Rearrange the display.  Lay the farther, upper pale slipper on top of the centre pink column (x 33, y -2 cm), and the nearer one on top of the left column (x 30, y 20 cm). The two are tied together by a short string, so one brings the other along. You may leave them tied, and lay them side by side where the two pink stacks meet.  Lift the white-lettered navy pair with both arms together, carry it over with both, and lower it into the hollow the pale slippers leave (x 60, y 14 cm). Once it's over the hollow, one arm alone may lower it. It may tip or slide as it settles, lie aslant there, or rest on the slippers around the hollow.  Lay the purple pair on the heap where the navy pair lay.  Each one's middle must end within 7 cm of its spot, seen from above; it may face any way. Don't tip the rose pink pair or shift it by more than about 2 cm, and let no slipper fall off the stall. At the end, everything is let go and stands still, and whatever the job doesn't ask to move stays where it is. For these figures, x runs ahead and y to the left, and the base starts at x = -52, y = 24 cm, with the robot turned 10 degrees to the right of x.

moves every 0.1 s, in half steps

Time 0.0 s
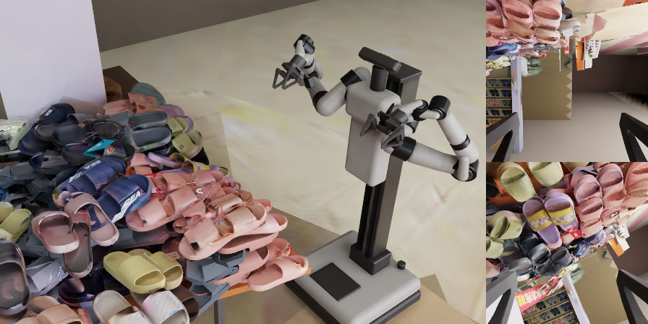C535 R534747726439561449532461414089e577778812 L604745629423534446558502419089e697785649

R500486500e500486500 L500486500e500486500
R501474498e500472500 L498476499e500472500
R500470497e501466498 L497470500e499466502
R496478495e502468497 L496476502e497468508
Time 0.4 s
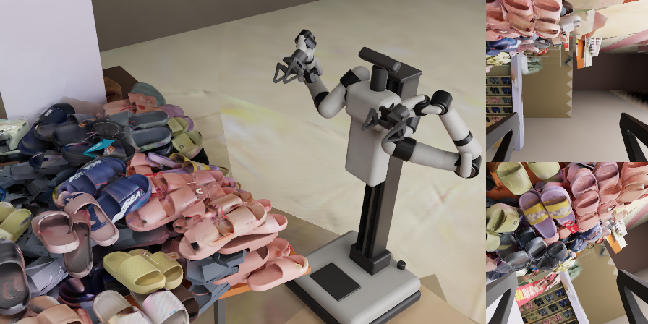C535 R535741727438559449533461414089e576774812 L604739629423533446558501419089e697781648

R497476498e507464497 L497476500e495468511
R501482498e514474500 L496488499e492482514
R502488497e516480502 L496494499e491490516
R502484497e516474502 L497486500e491484516
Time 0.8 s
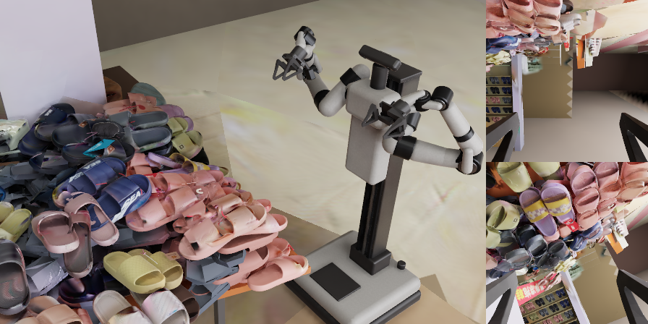C535 R534738727438560449533461414089e575770812 L604736629423534446558501419089e698777647

R502488497e516478502 L498490499e491488516
R501490498e514482500 L498492499e492492514
R500484500e514476500 L498486499e492486514
R501486498e514480500 L498490499e492488514
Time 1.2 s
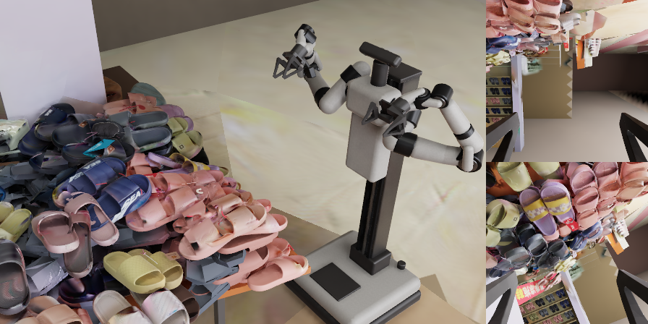C535 R534735727438560450532461414089e576768812 L604734629423534446558501419089e698774647

R501474498e511470498 L498476499e492476511
R501468498e510464500 L498470499e492470511
R501476498e513472499 L497480500e491480513
R501486498e514480500 L497490500e492490514
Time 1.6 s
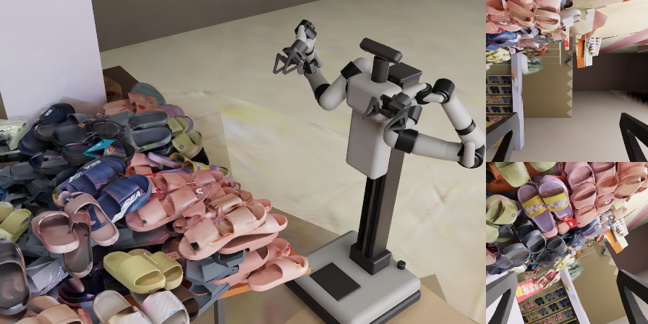C535 R534731727438560449533461414089e575764812 L604730629423534446558501419089e698770647

R501482498e514476500 L498486499e492484514
R501486498e514478500 L498490499e492488514
R501476498e513468499 L498478499e492478514
R500484500e513478499 L497486500e493484513
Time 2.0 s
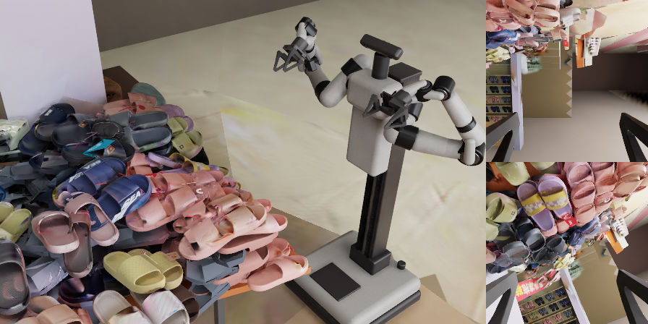C535 R534728727438560450532461414089e576760812 L604727629423534445558501419089e698767648

R500476500e508472499 L497478500e493476513
R498470499e507466497 L499470502e492470511
R500476497e510472500 L497480500e492480511
R501472498e511466498 L497476500e492476514
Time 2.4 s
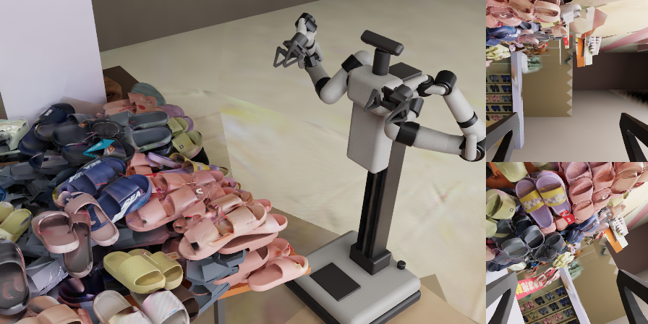C535 R534724727438560449532461414089e576757812 L604722629423534446558501419089e698763647

R501482498e511476498 L498488499e492484514
R501474498e508470499 L498478499e493476513
R500470500e508466499 L498472499e493470513
R500476500e513472499 L497480500e492480511
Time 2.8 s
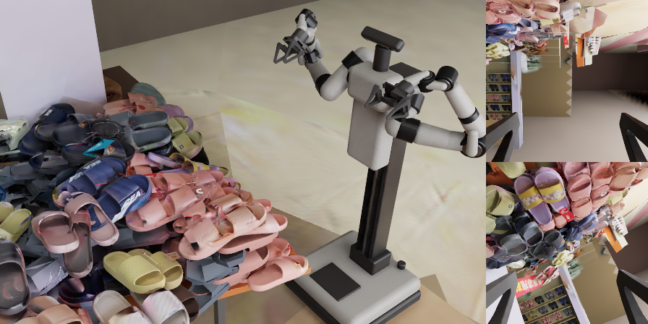C535 R534720727438560449533461414089e576753812 L604718629423534446558501419089e698759648

R501486498e513480499 L497490500e491490513
R501482498e513474499 L497486500e491484513
R501486498e513478499 L496492499e492488514
R501476498e510470500 L498476499e493476513
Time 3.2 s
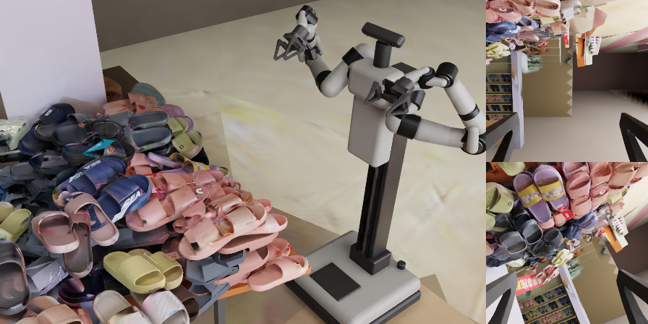C535 R534717727438560450532461414089e576749812 L604715629423534446558501419089e698756647

R500470497e510464500 L498472499e493472513
R500476497e513472499 L497482500e491480513
R501486498e514478500 L497492500e492490514
R501482498e514476500 L500484497e492484514
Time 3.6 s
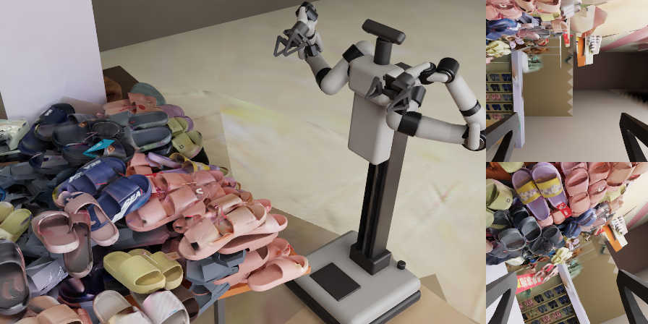C535 R534713727438560450533461414089e576746812 L604712629423534446558501419089e698752647

R501486498e514478500 L500490497e492488514
R501476498e513468499 L498478499e492478514
R500484500e513478499 L498486499e493484513
R500486500e508482499 L497486500e492486511
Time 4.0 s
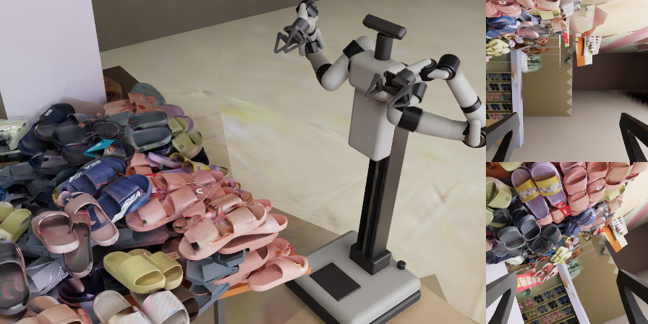C535 R534710727438560450532461414089e576742812 L604709629423534446558501419089e698749648

R498494499e507490497 L499496502e493494510
Re507494497 L500500500e493500513
Re508496499 Le493502513
Re508496499 Le493502513
Re508496499 Le493502513
Le493502513
Le493502513
Le492502511
Le492502511
Le493500513
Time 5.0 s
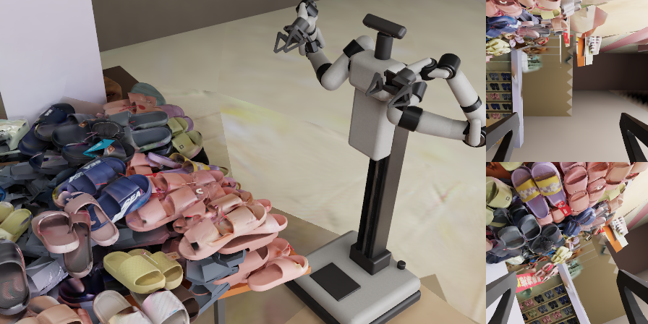C535 R534710727438560450532461414089e576742812 L604708629423534446558502419089e697749648

B505499501
B510498502
B515497502
B518496502
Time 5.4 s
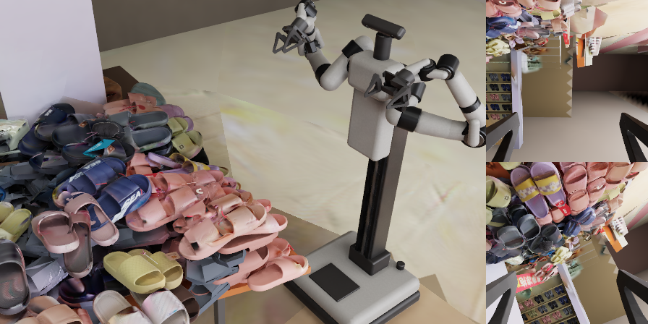C535 R532710726438560450532461414089e574742811 L602709628423535446558502419089e696749647

B518495502
B518494502
B518494502
B518494502
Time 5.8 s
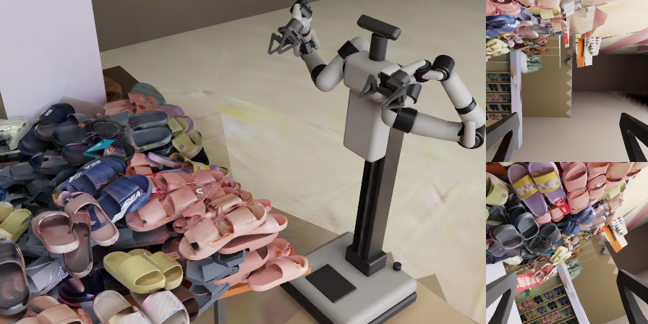C535 R528710723438560449533461414089e570742809 L598709626424535446558502419089e692749645

B519494502
B519495502
B519495502
B519495502
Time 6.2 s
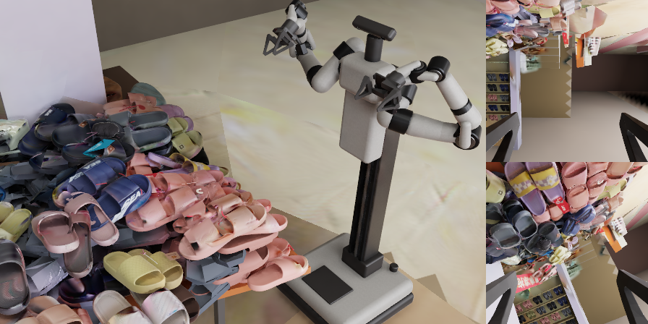C535 R524710721439560449533461414089e565742807 L594709624424535445559502419089e688749644

B518494502
B518494502
B518494502
B518494502
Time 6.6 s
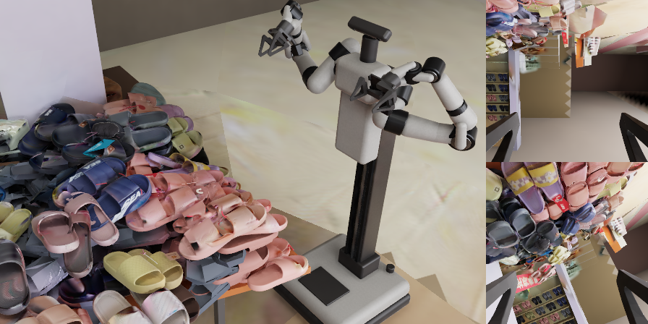C535 R519710719439560449533461414089e560742805 L590709622424535445559502419089e684749642

B519495502
B519495502
B519495502
B519494502
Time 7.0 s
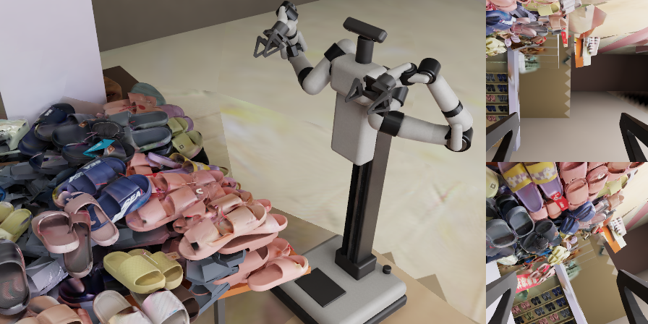C535 R515710716439560449534461414089e555742803 L586709620424535445559502420089e679749640

B518494502
B518494501
B518494501
B518495502
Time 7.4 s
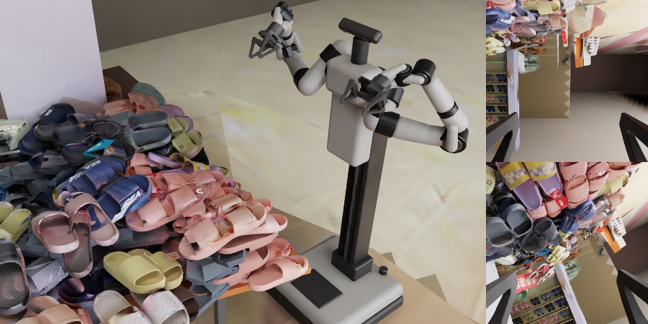C535 R510710714439560449534461414089e550742801 L582709618424535445560502420089e675749639

B518495502
B518495502
B518494502
B519494502
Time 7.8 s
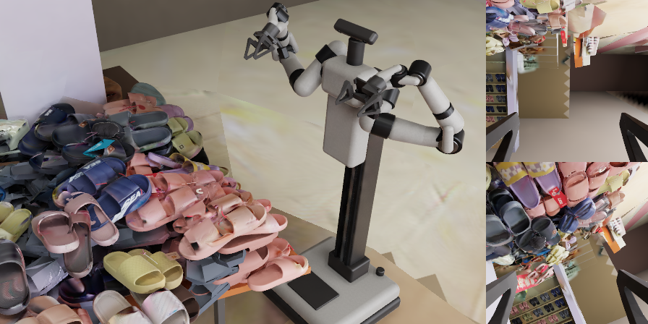C535 R506710712439560448534461414089e546742799 L578709616425535444560502420089e671749637

B519494502
B519494502
B519495502
B518495502
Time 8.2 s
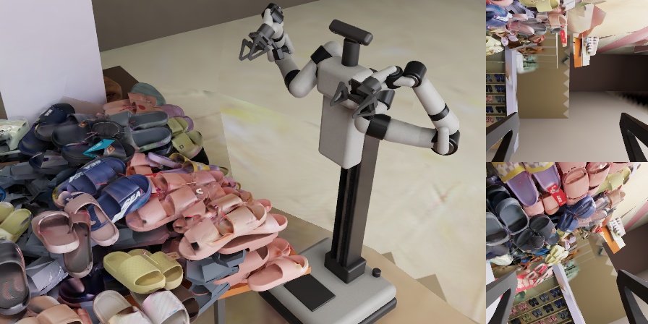C535 R501710709440560448535461415089e541742796 L574709613425535444560502420089e667749635

B518495502
B518494502
B518494502
B519494502
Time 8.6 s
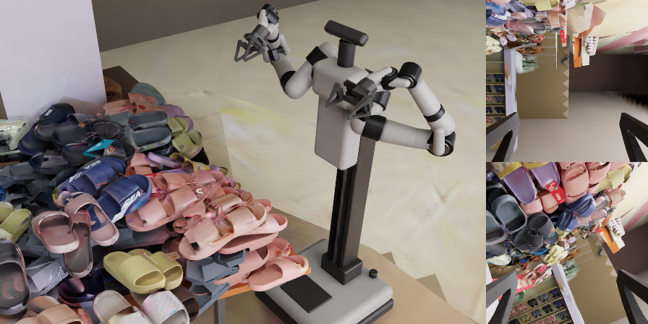C535 R497710707440560448535461415089e536742794 L570709611425535444561502421089e663749634

B519494502
B519495502
B518495502
B518495502
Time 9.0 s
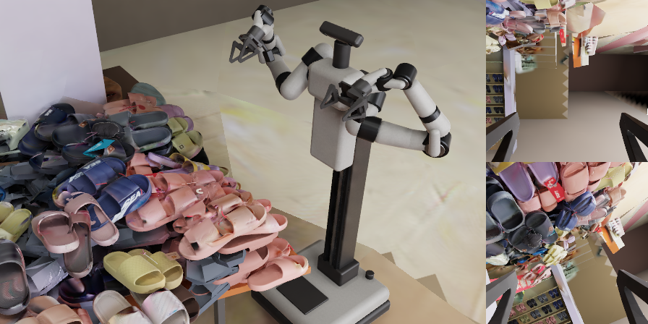C535 R492710705440560447535461415089e531742792 L566709609425535443561502421089e659749632

B518494502
B518494502
B519494502
B519494502
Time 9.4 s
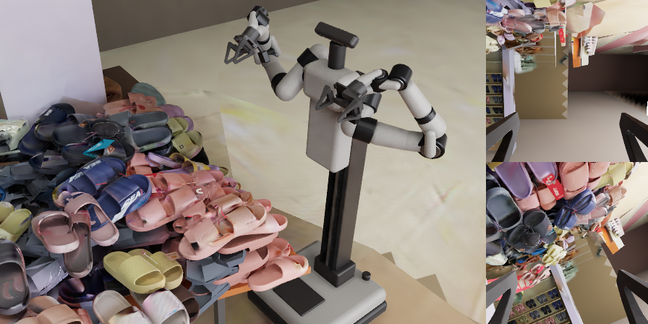C535 R488710702440560447536461415089e526742790 L562709607426535443561502421089e655749630

B518495502
B518495502
B518495502
B518494502
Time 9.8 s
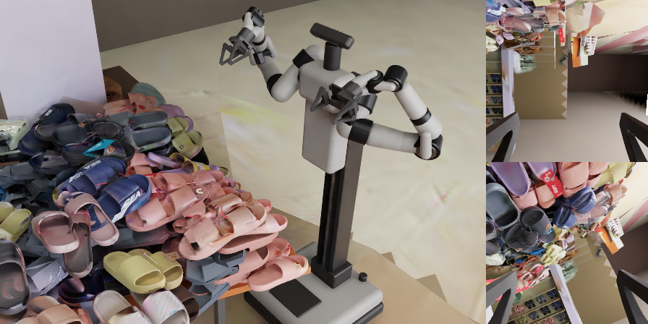C535 R484710700441560447536461415089e522742787 L558709605426535443562502421089e651749628

B519494502
B519494502
B519494502
B518495501
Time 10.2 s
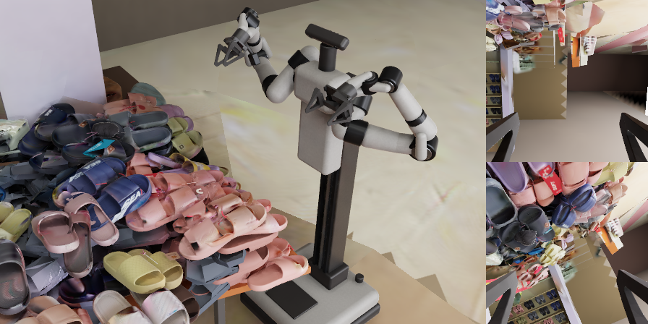C535 R479710697441560447536461415089e517742785 L554709603426535442562502422089e646749627

B518495501
B518495502
B518494502
B518494502
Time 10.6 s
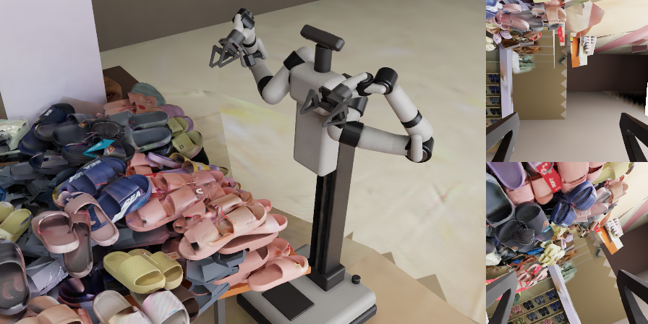C535 R475710695441560447537461415089e512742783 L550709601426535442562502422089e642749625

B518494502
B518494502
B519495502
B519495502
